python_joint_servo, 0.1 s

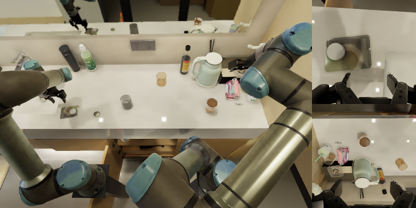R joints 45 -126 111 -96 -71 -40, 377 -377 509, 46 0 -89, 2 100 1, 87. L joints 110 -56 101 -127 -89 16, 494 636 62, -14 -3 -99, -7 100 -2, 69. Camera -114 -45 1078, 50 3 -87, 1 -100 -2
right.servo_j([0.783, -2.197, 1.932, -1.672, -1.240, -0.695])
right.gripper.move(0.087)
left.servo_j([1.922, -0.976, 1.758, -2.218, -1.558, 0.286])
left.gripper.move(0.069)

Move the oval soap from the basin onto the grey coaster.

left.servo_j([2.007, -0.858, 1.587, -2.231, -1.580, 0.423])
